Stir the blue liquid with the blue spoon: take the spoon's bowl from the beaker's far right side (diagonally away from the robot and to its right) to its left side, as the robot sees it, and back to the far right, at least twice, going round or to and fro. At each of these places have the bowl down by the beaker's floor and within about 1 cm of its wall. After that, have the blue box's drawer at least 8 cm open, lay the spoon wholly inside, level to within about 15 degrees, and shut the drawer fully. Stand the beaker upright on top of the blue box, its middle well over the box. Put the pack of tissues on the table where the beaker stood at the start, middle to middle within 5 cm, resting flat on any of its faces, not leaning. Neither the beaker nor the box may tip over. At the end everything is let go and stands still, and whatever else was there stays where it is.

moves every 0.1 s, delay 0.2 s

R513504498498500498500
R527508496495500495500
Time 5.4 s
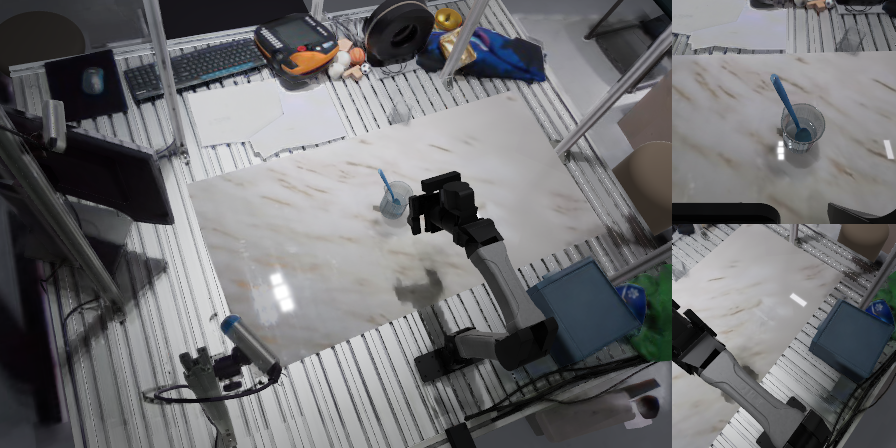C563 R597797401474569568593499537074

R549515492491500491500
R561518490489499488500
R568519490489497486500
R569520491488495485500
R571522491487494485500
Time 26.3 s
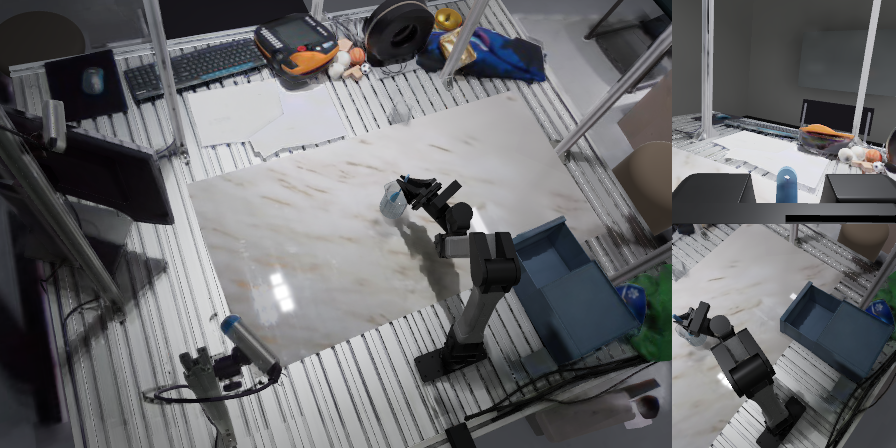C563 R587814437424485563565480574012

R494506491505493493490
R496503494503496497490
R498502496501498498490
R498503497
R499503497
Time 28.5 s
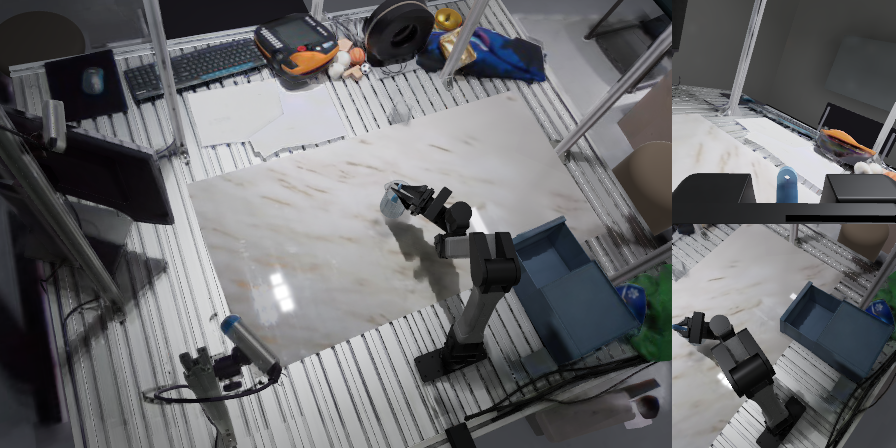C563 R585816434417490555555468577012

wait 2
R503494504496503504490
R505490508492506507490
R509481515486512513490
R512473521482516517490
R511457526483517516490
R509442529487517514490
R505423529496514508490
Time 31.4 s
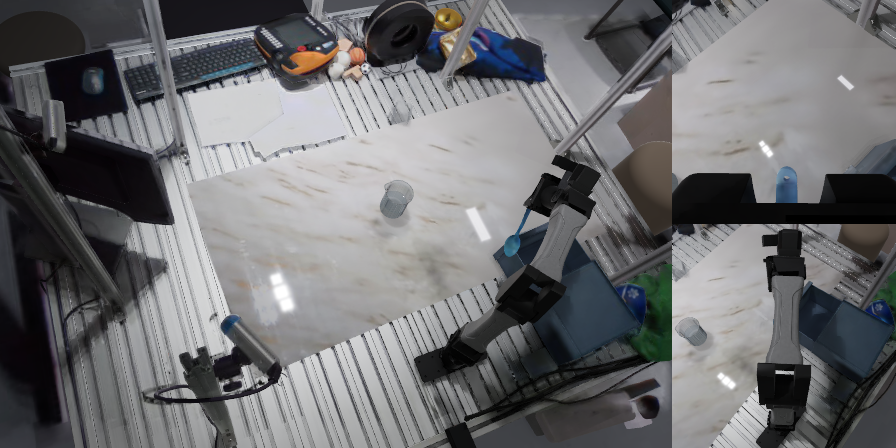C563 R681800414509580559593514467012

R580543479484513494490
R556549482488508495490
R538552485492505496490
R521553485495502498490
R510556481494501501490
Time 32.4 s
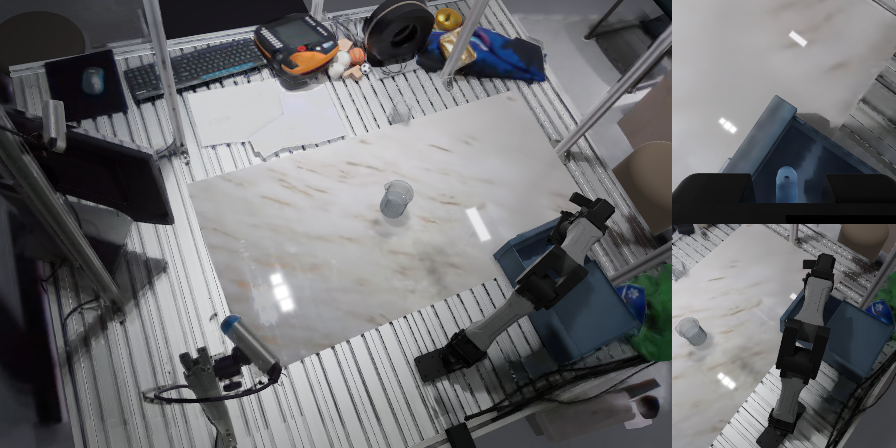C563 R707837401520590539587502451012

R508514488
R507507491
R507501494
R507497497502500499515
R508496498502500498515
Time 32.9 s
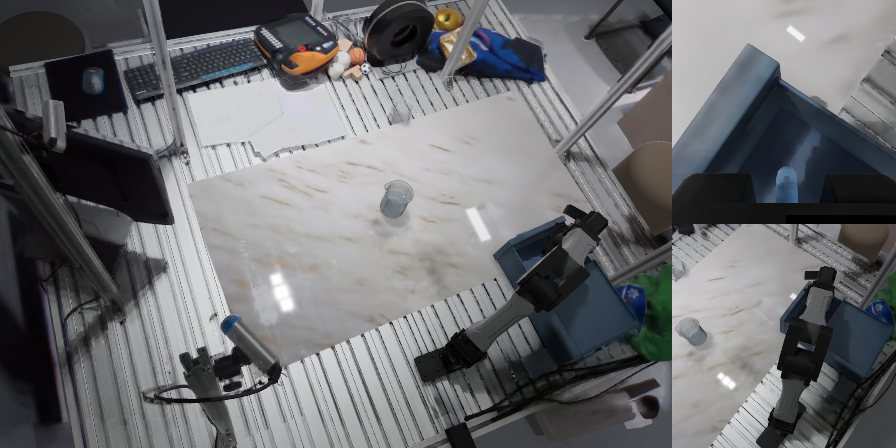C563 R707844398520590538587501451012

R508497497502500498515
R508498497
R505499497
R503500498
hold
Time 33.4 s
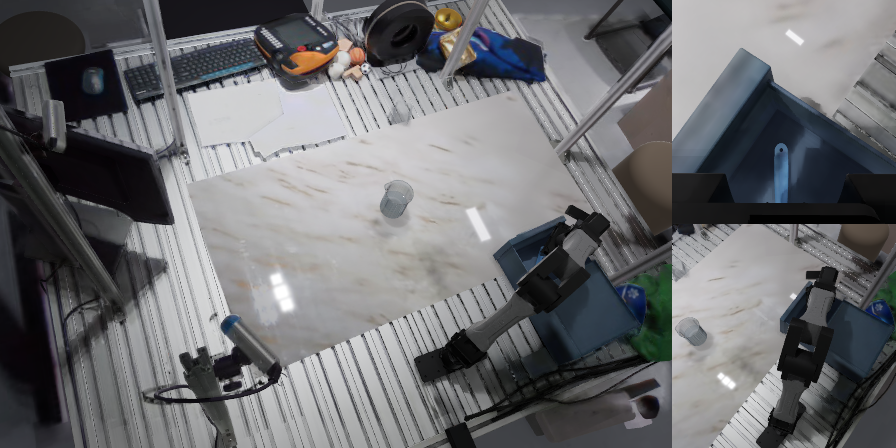C563 R709843397521589539587501451028

R499485503
R498470505
R498446511499498498500
R504424522500496493500
R498426530496487486500
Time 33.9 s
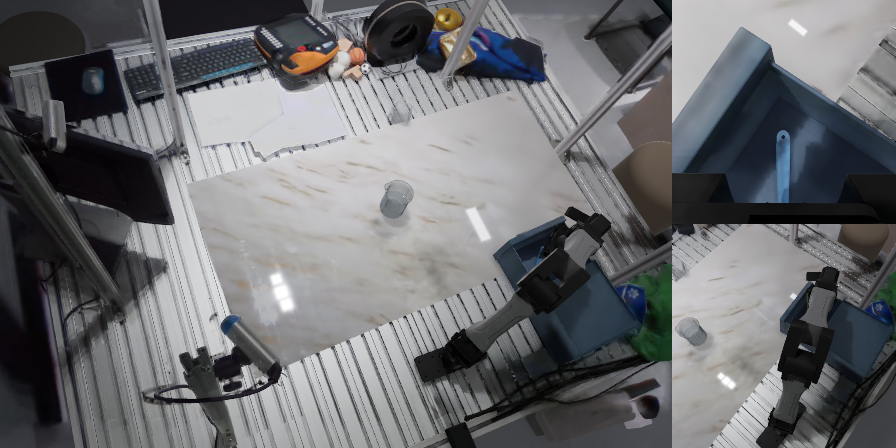C563 R706839394516592535587503451028

R487440534490479481500
R471470534480470478500
R465490534474465475500
R468502530472466475500
R474507526473469476500
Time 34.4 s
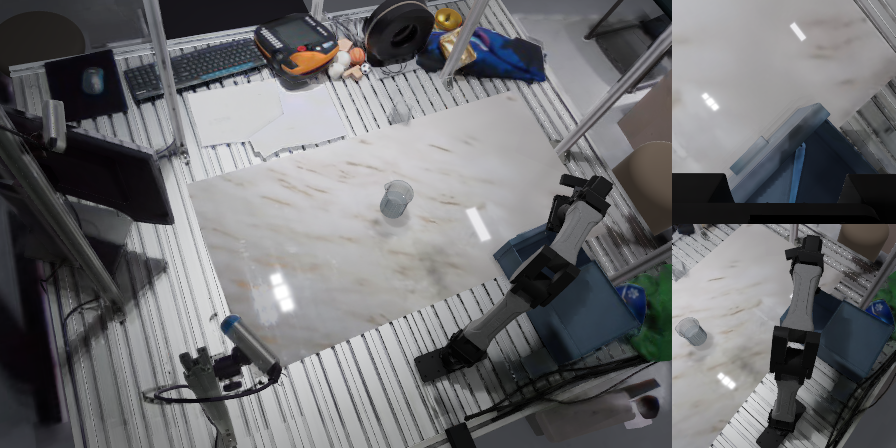C563 R698818406522592531596486475028

R487508519477476479500
R493507514481482483500
R501505509487490488500
R505503507492495492500
R505503506495498495500
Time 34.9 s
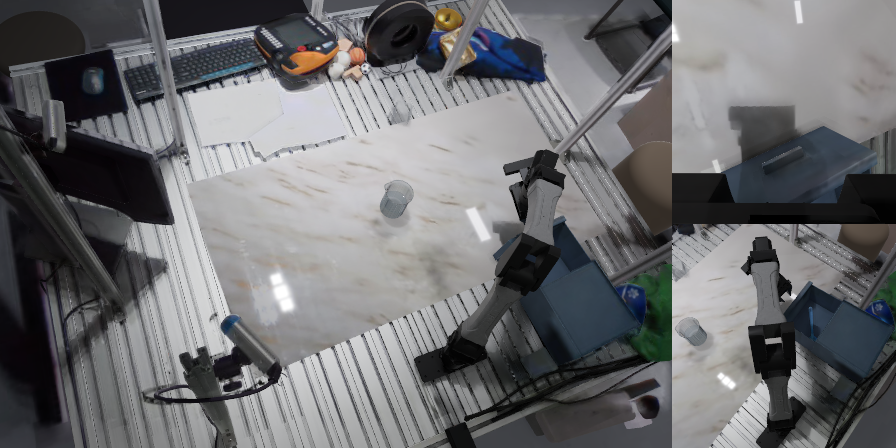C563 R686819414534592517591463518028

R504504507496499496500
R502505507497499497500
R501506507497499498500
R500506506
R499504505
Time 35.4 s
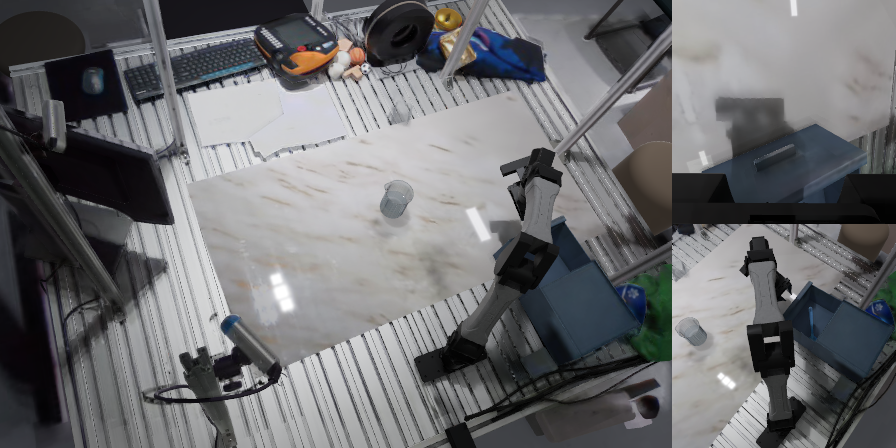C563 R687818414538591514588459522028

R499500503
hold
hold
hold
hold
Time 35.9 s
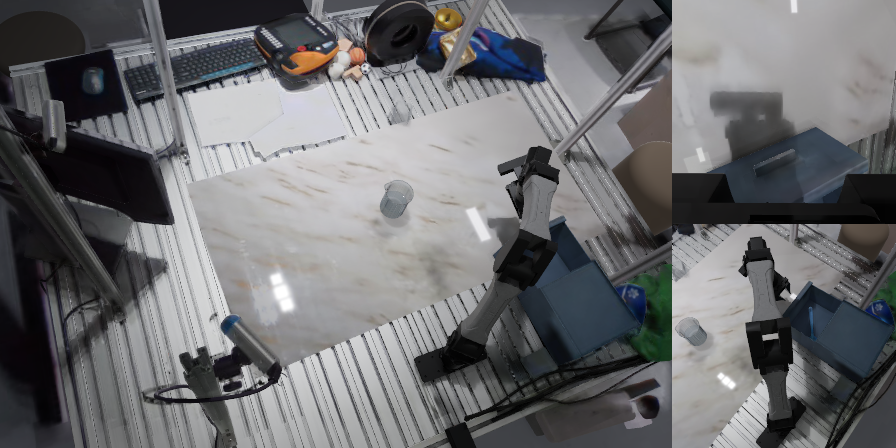C563 R687819415539591513588459524028

hold
R501511500495497502500
R501522501491494503500
R504535499485491505500
R506542495482488507500
R511531486487490505500
R516517477493493503500
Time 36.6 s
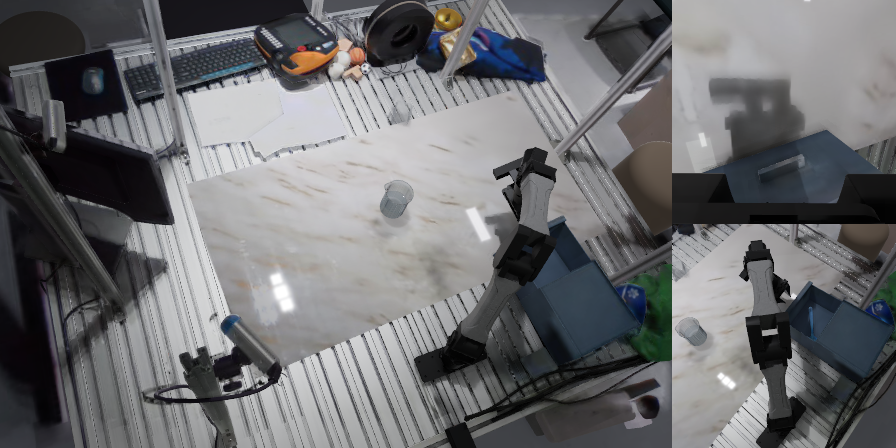C563 R687828415535594502587467536028

R520506464497497502500
R523499452
R525489448501500502500
R526487446501499502500
R526489446
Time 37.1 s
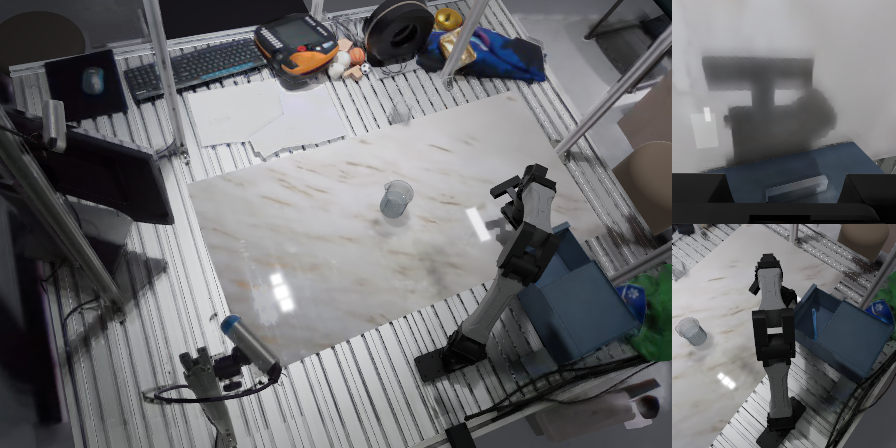C563 R693836405532595496586473543028

R525492446499498502500
R520493453
R516493462
R511494470
R508494474
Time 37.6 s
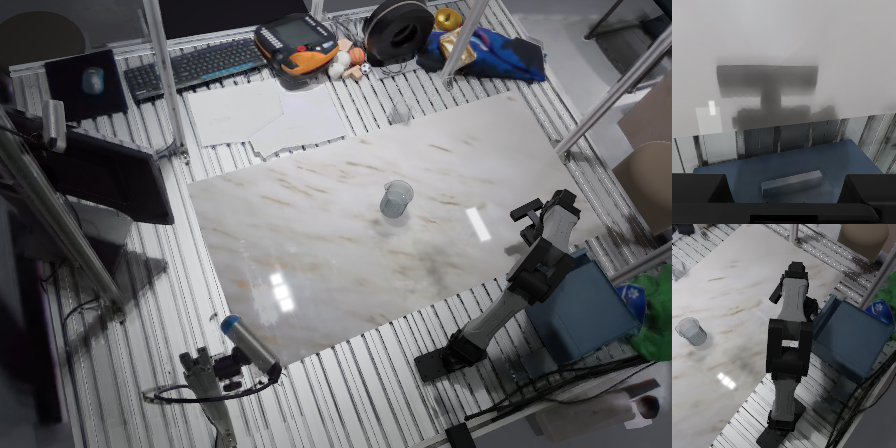C563 R703834385529596494587476543028

R505495480
R502495486
R500495489
R500495489
R494492502
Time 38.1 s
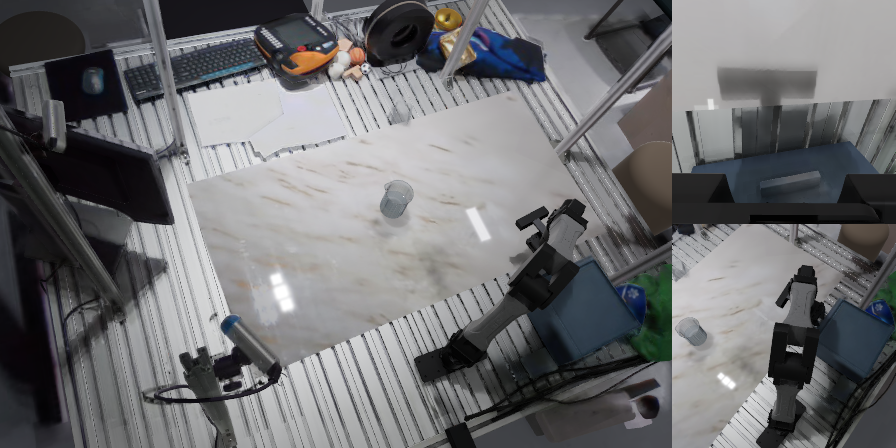C563 R705834381528596495586477545028

R487489516
R469486530504503501500
R455483545508503502500
R437488546511505506500
R425492540513507510500
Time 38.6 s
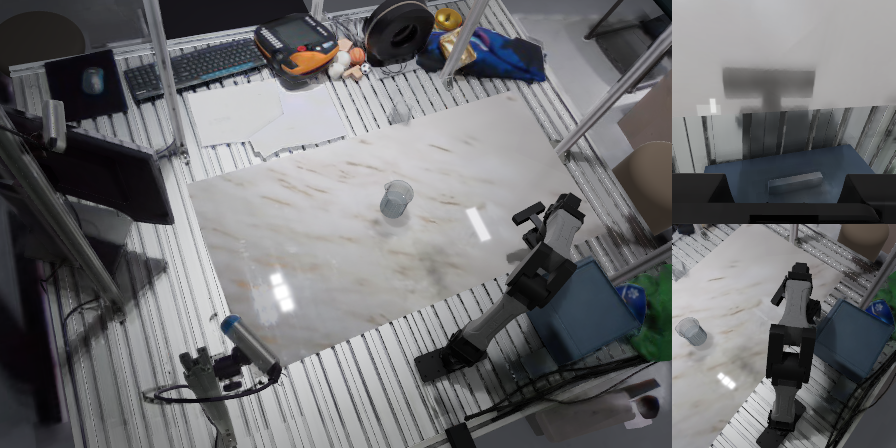C563 R698829388528596497586477546028

R418492535515509513500
R416487535517510514500
R414482534518510515505
R413480534519511515505
R413480534518510515505
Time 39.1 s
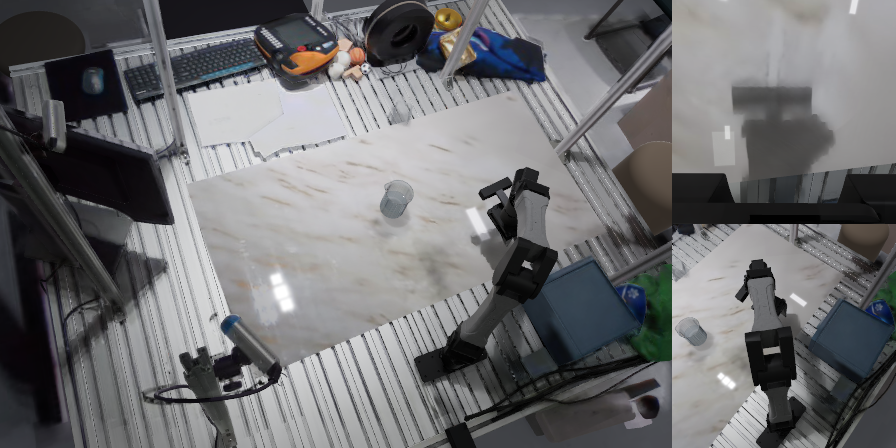C563 R667828403516598508589482541029

R413480535518510516500
R413479536518510516500
R413478535518511517500
R413478534517510517505
R415480533515510517505
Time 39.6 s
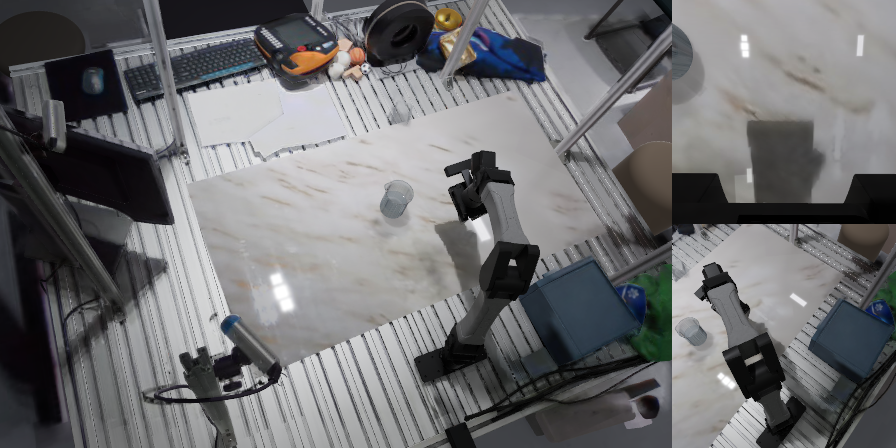C563 R637825416504597525593487534032

R427484527512509515500
R440491522508508513500
R464500512502507509500
R482504507500506506500
R492503505500504504500
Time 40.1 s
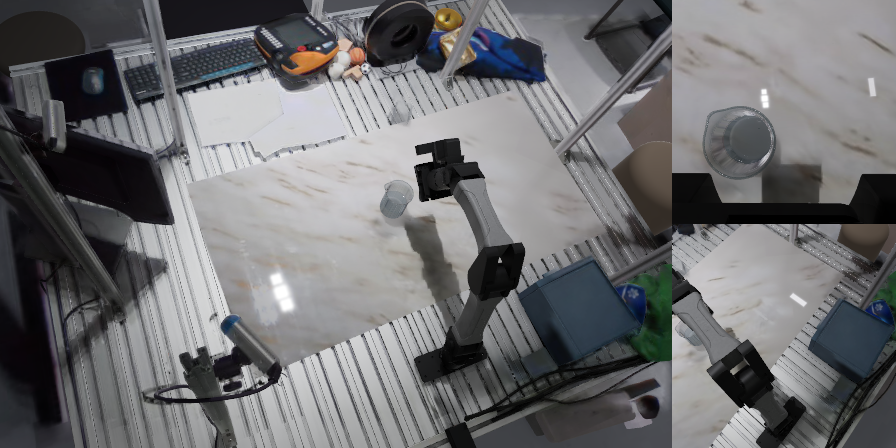C563 R607818427492590544597496526037

R494501505500503504500
R495501504500502503500
R495501504
R495501503
R496501502
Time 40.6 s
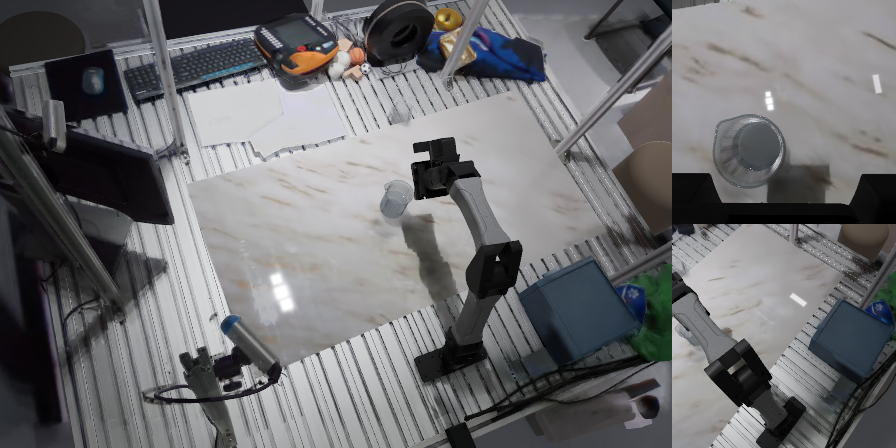C563 R606818428491590544597498522037

R497500502
hold
hold
hold
hold
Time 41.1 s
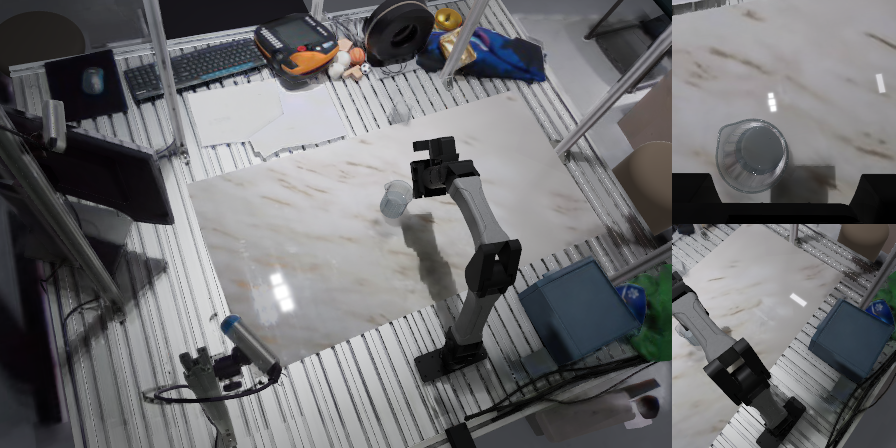C563 R605818429490589544598500522037

R498507508498499499500
R496514516496499499500
R495524521494499498500
R496531520493500498500
R497532514495500498500
R499530508496500499500
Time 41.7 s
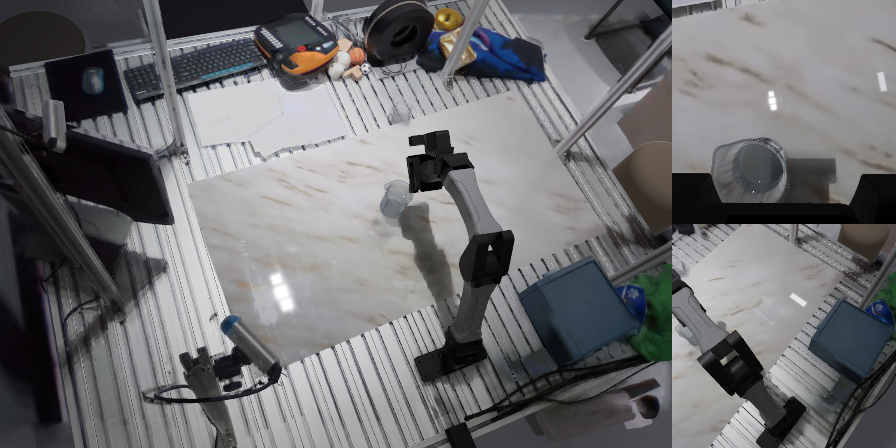C563 R603825437491591541598500522037

R500525503
R501525499
R502522494497500499500
R503520488495500498500
R503516489495500498500
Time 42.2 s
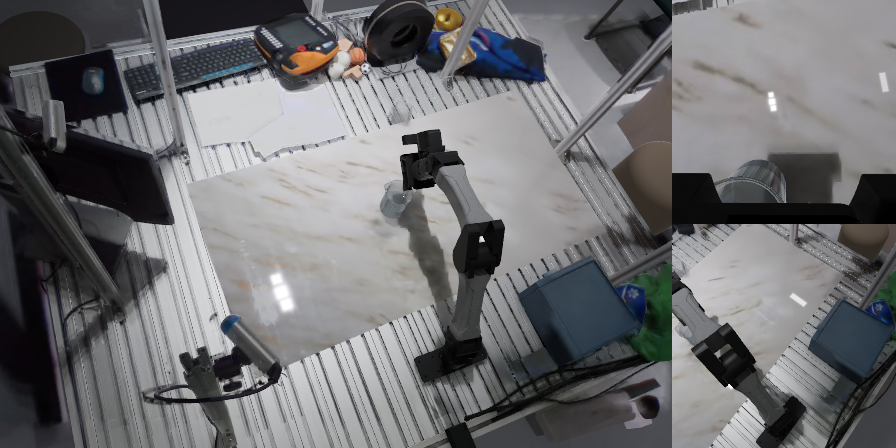C563 R602832441490590542598500522037

R503513490495500498500
R503513490495500498500
R503513490495500499500
R503512490496500499500
R502508493497500499500
R501503497
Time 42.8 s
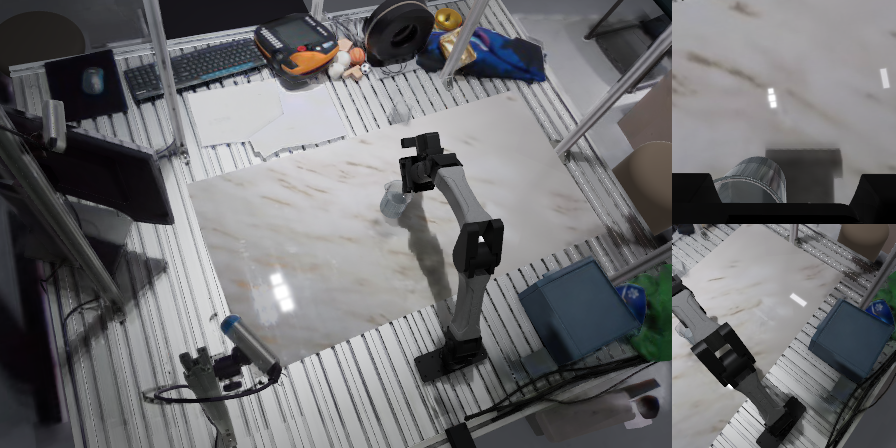C563 R602835440491592539598500522037

hold
hold
R500499500500500500463
R500499500500499500463
R500499500500500500478
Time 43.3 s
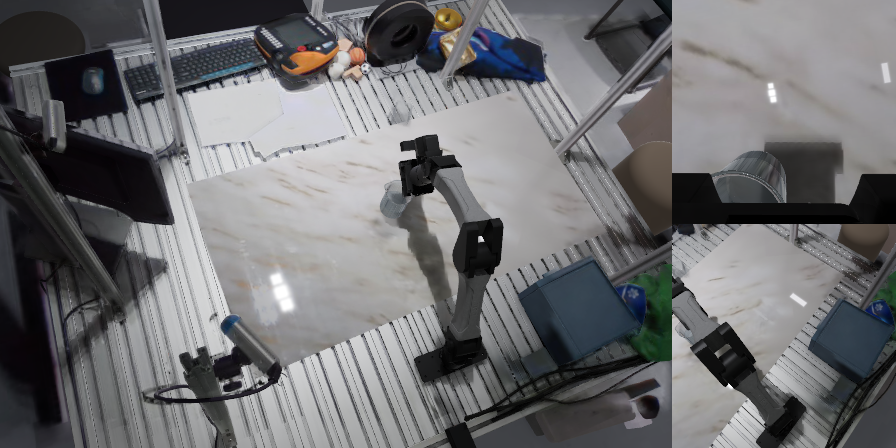C563 R603836438491592537598500522022

R501499500500500500495
R501499500500500500496
R501499500500500500496
R504486496
R507472492
R523459487501506500495
R539447488505510500496
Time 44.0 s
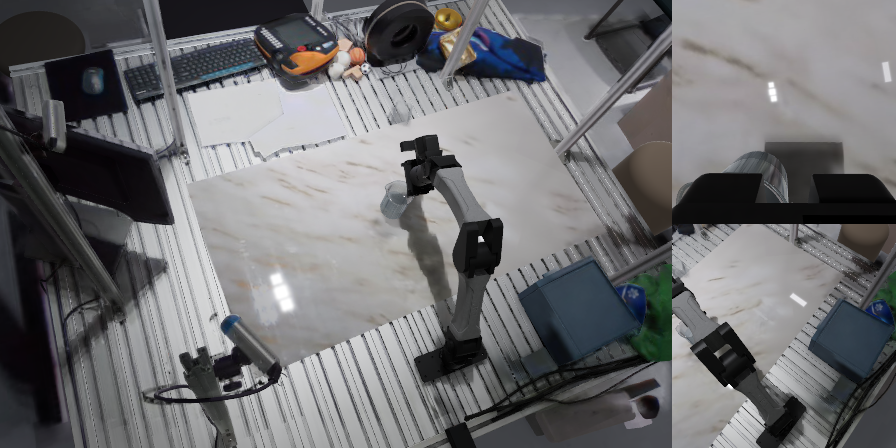C563 R603836437492593535598501522005

R556438490509516501496
R569432490512520501496
R573434485512522501496
R571441481510521500496
R567449476508521500496
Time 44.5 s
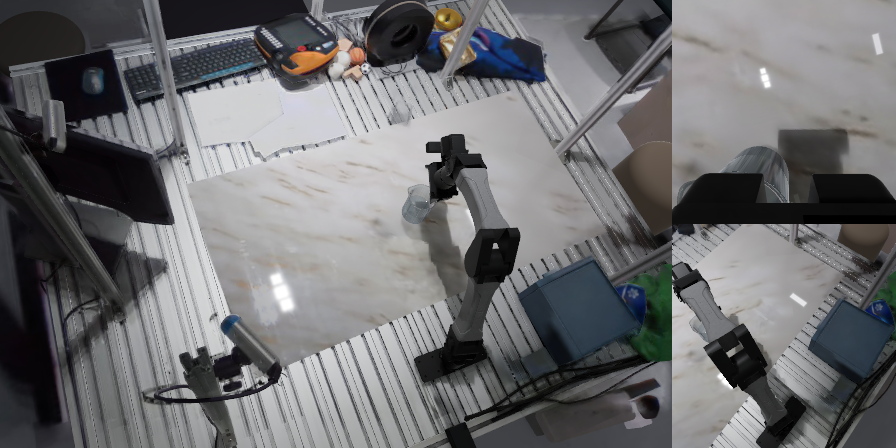C563 R623823428499595532600500504005

R566453473507521500496
R565454470508522499496
R565454467509523499496
R564454464510523498496
R563457460509524497496
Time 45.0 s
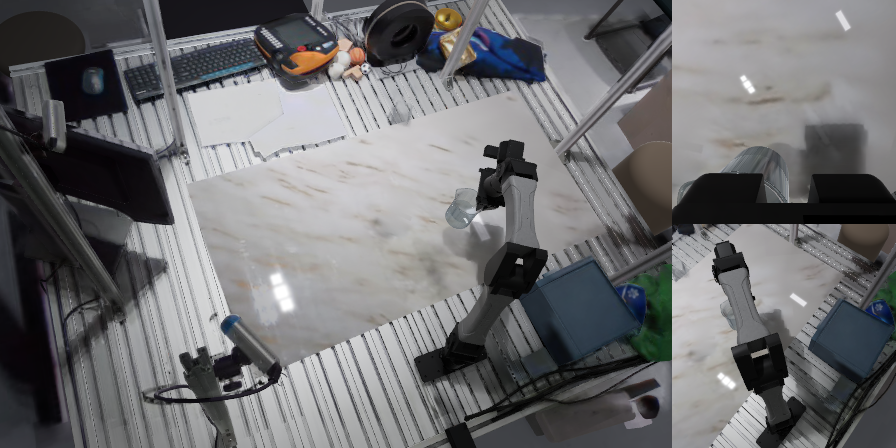C563 R648813417507595530598500478005

R561461456508524497496
R559464454508524497496
R558467450508524496496
R556469448508524495496
R552472444507524495496
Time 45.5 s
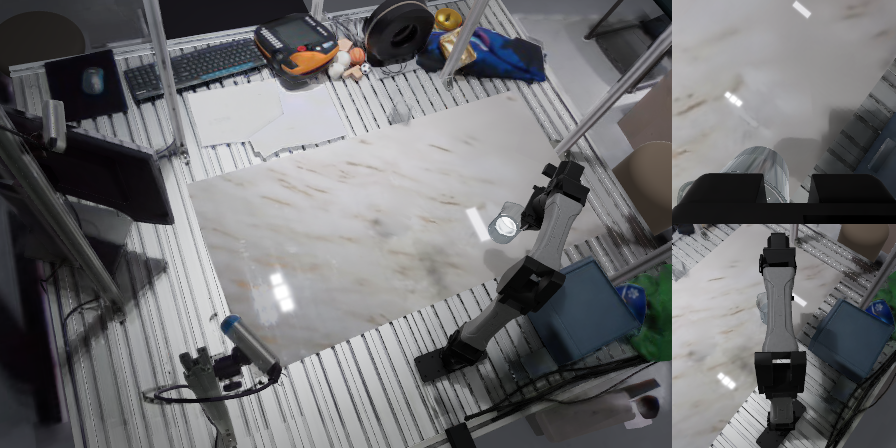C563 R677805398518595526583500444005

R549476441505524495496
R547480439504523496496
R546482439504523495496
R545483438504523494496
R545483439504522494496
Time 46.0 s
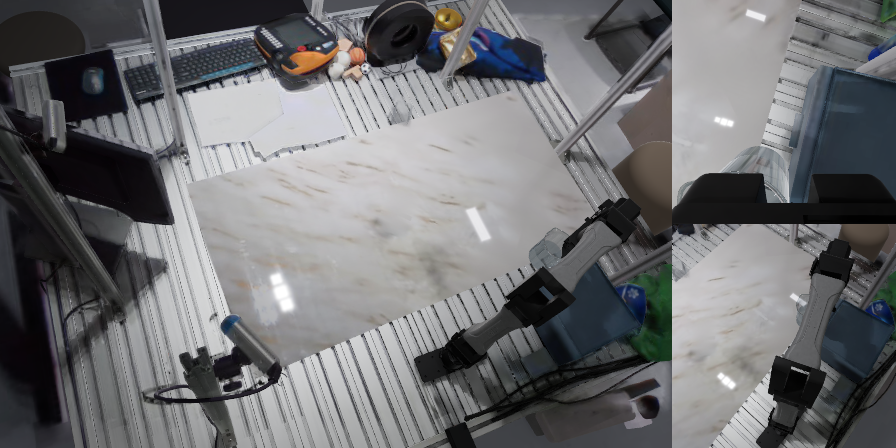C563 R698802376526594520561500421005

R544487443504521494496
R544490448503519493496
R535500467503513493496
R525508483503507493496
R512509493503503495496
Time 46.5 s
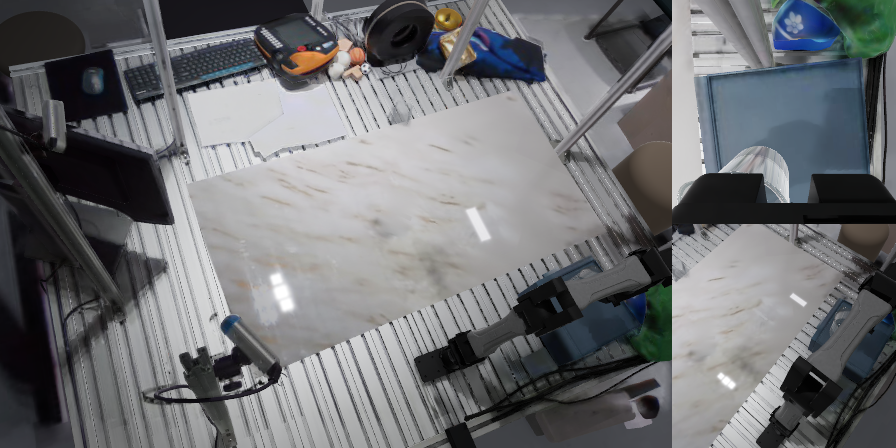C563 R716804349532594509530499405005

R501508497
hold
R498500499
R498500499
R498500499
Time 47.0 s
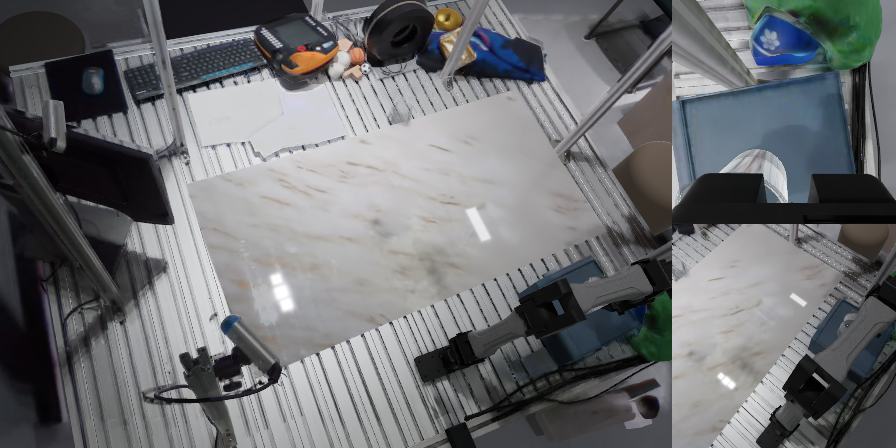C563 R719807348537593510528499404005

R498500499
R498500499
hold
hold
hold
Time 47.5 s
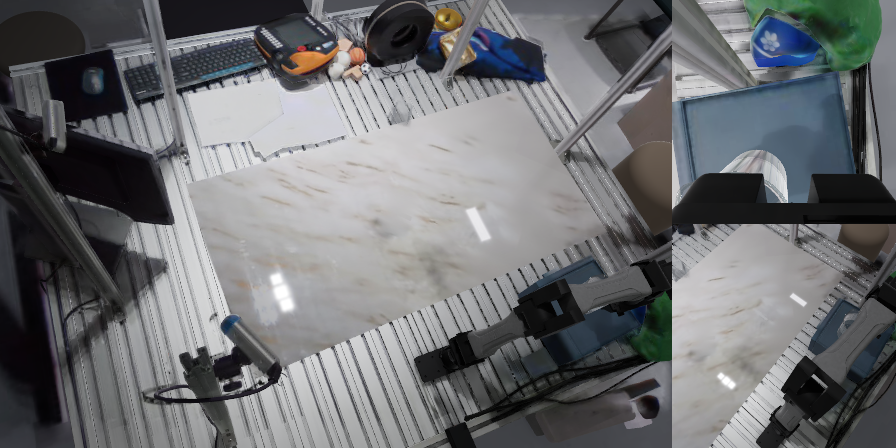C563 R719807348537592511528500404005

hold
R499500500500500500530
R499500500500500500530
R500500499499500500524
R504495499
R504495499
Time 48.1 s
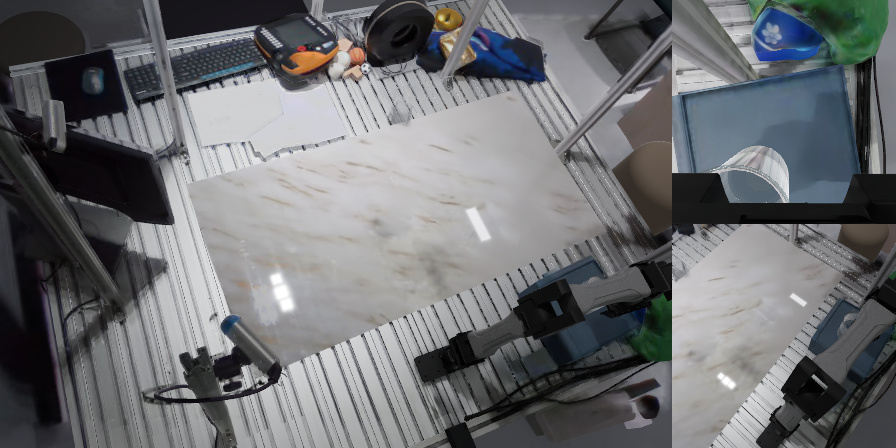C563 R718808348535593512528501404034

R504495499
R504495499
R504495500
R504481500501500495500
R504468500501500493500
R509458501505505491500
R513456502507510491500
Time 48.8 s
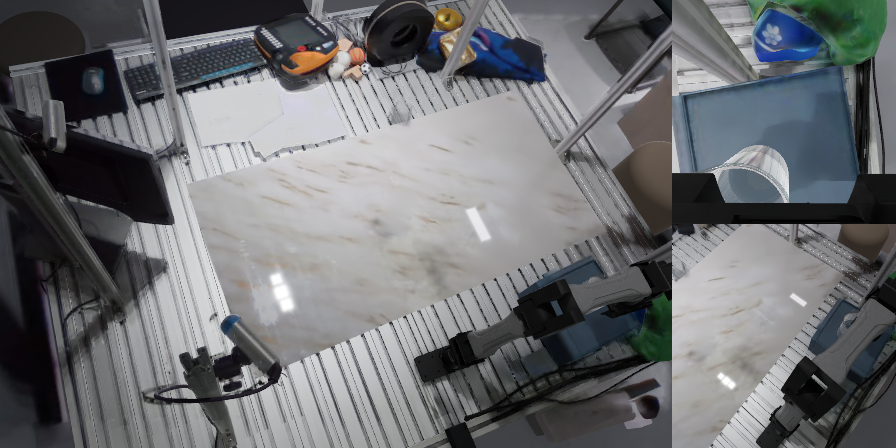C563 R718805348537592512528501404035

R522469503513522494508
R530485504518532498508
R539502506524543503512
R545508509529549506507
R548506511532553505512
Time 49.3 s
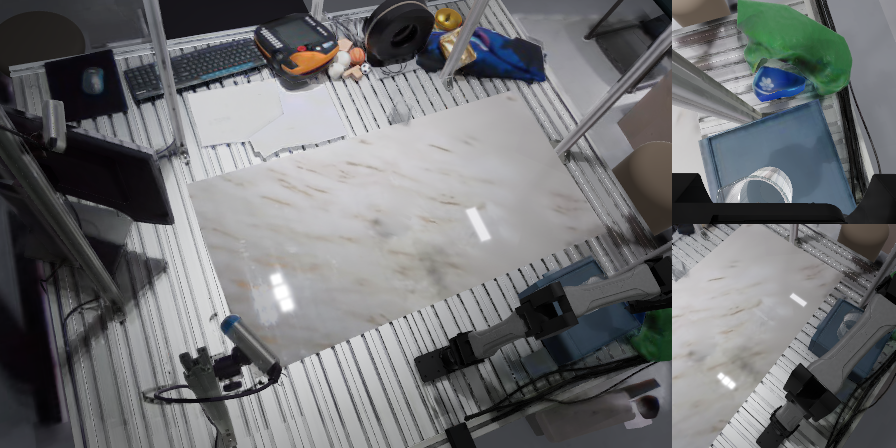C563 R727791348550585513504513401045

R549501512533555503507
R550507516531552504512
R551517518528549506507
R552534520522542509511
R552547522517536510505
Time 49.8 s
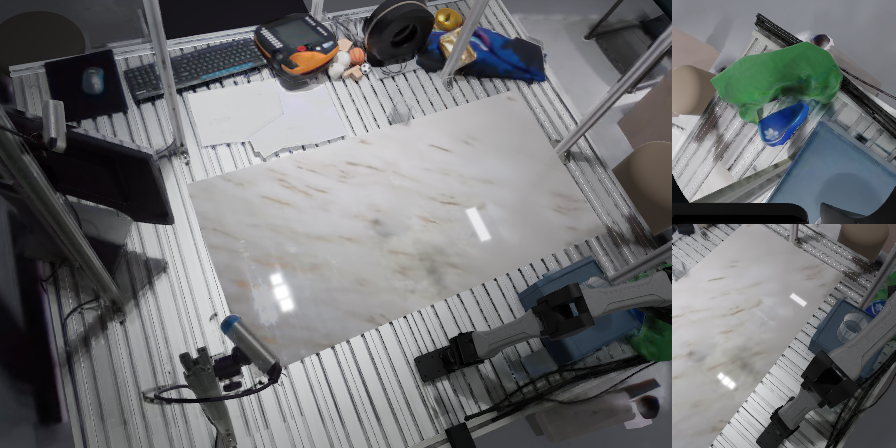C563 R745792353555583510447544428066

R546554521512527510507
R539556522508520510500
R528550520505513507500
R523544517502508504500
R513528511501505502500
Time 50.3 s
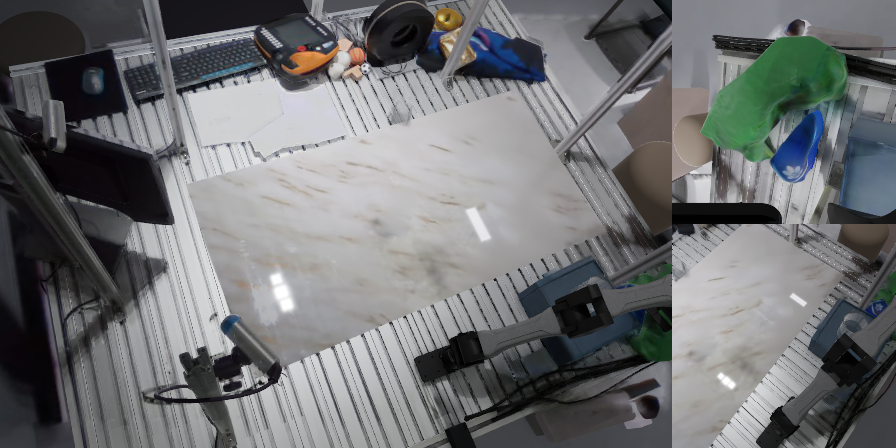C563 R763812359547588505422544457073

R508518508500503502500
R505510506
R503509506
R501511506
R501513506
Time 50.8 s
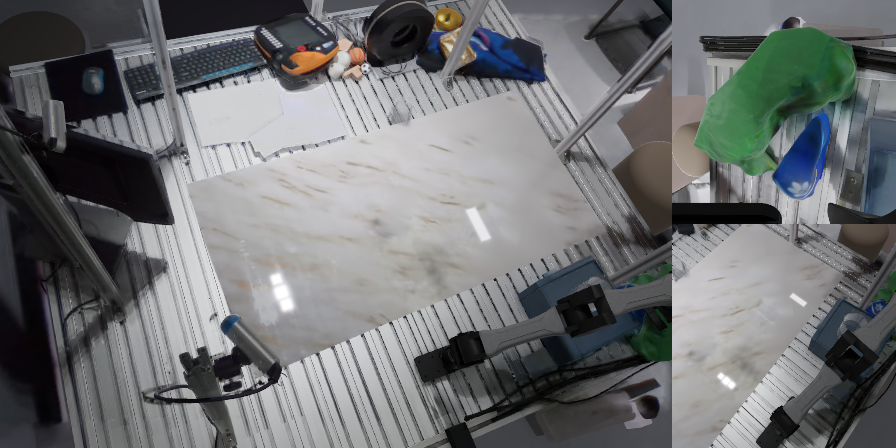C563 R766816360547588504420544460073

R501512505
R500509503
R500502501
R500498500
R500498500
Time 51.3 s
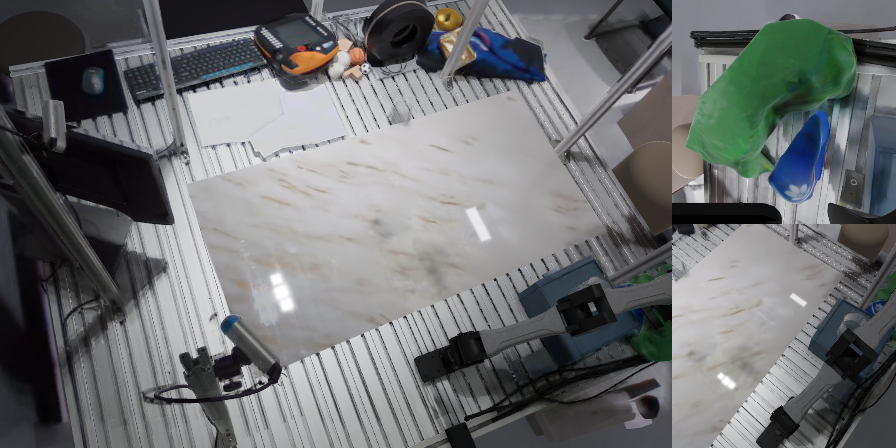C563 R766820362545589503419542460073

R500498500
R500498500
R500498500
R500498500
R500498500
R500498500
R500498500
R504509504
R508520508
R509532510500499502500
R505547509498499506500
R505554507498500508500
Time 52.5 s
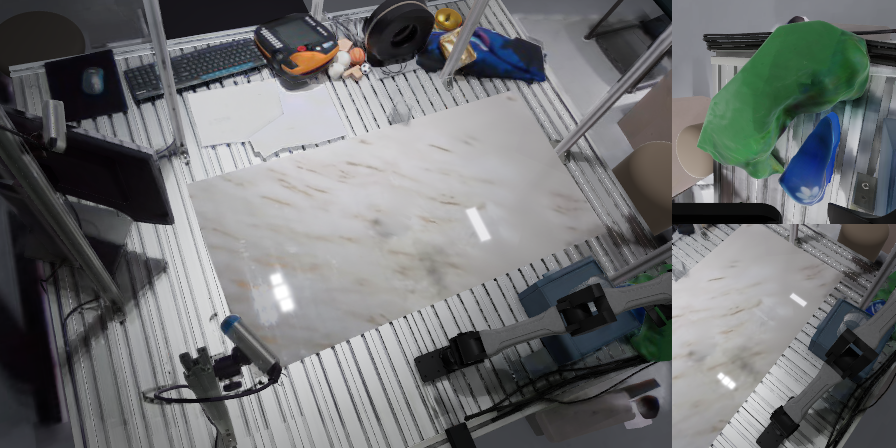C563 R769819363549587504421547460073

R505551505498500507500
R504539503498501505500
R504528502
R502520501
R498520500499500503500
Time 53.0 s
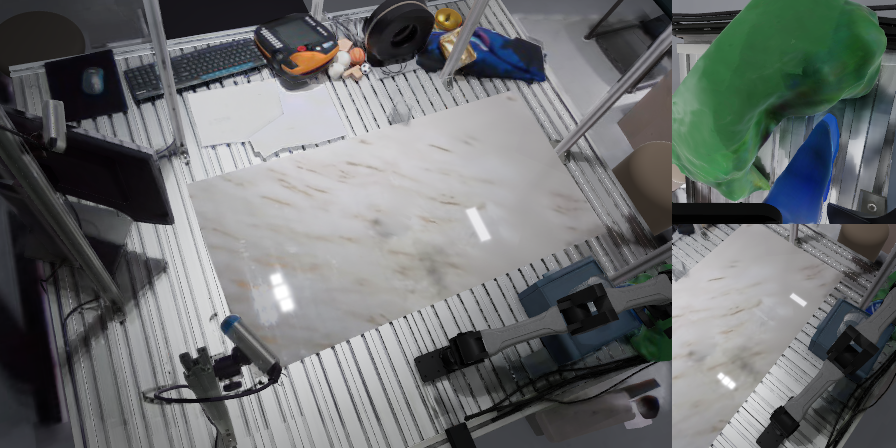C563 R771833366544590503419541459073

R496521499499500505500
R495520499499500505500
R496518499499500505500
R496516499499500504500
R497514500499500503500
